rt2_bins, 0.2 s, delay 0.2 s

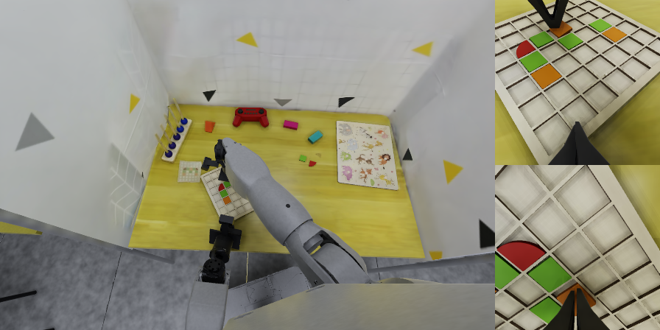R 542 -13 27, 0 -1 -100, 87 -49 0, 2. L 390 37 23, 74 -43 -51, -50 -87 -1, 0. Base. Head -17 64. Camera 178 37 886, 42 -13 -90, -31 -95 -1

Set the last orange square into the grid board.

0 125 117 132 127 127 127 244 128 128 128 128 128 128 255 128 128 128 128 128
